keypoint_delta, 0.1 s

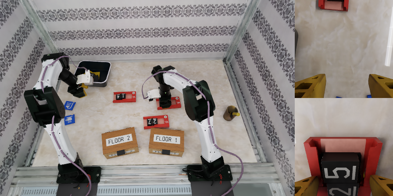R 73 865 555, 2 100 -1, -12 1 99, 54. L -356 759 564, 37 93 3, 11 -1 -99, 46. Camera 893, -2 83 56, 100 3 0

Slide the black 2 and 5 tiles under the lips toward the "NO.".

R501499500498500495498500504 L500500500501500495500500504
